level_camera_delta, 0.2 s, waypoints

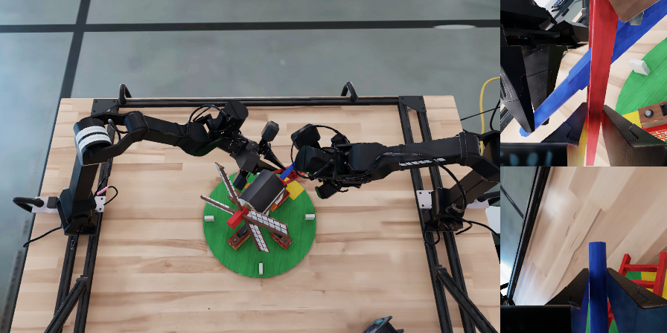R 131 906 439, -35 74 58, 43 68 -60, 12. L 73 912 407, 87 34 -37, -50 61 -61, 9. Camera 1022, 0 91 41, 100 1 0

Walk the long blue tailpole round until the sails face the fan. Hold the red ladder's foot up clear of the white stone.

R479499513501483501498 L485500507499483500496
